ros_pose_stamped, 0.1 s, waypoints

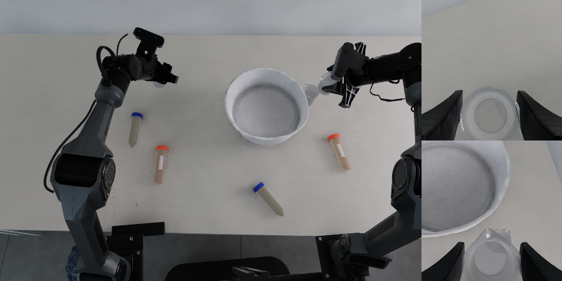R 426 -295 228, 37 43 -82, 90 -38 20, 51. L 533 161 175, 51 -25 -82, -49 -87 -4, 52. Camera 4 37 959, 35 -1 -94, -7 -100 -2
right_pose: {position: {x: 0.4257, y: -0.2946, z: 0.2278}, orientation: {x: -0.780, y: -0.551, z: -0.288, w: 0.073}}
right_gripper: {position: 0.0513}
left_pose: {position: {x: 0.5329, y: 0.1607, z: 0.1754}, orientation: {x: 0.922, y: -0.246, z: 0.293, w: 0.057}}
left_gripper: {position: 0.0525}

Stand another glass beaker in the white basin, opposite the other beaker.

right_pose: {position: {x: 0.4270, y: -0.2767, z: 0.2358}, orientation: {x: -0.758, y: -0.582, z: -0.287, w: 0.066}}
right_gripper: {position: 0.0411}
left_pose: {position: {x: 0.5092, y: 0.1123, z: 0.2154}, orientation: {x: 0.903, y: -0.301, z: 0.297, w: 0.073}}
left_gripper: {position: 0.0424}
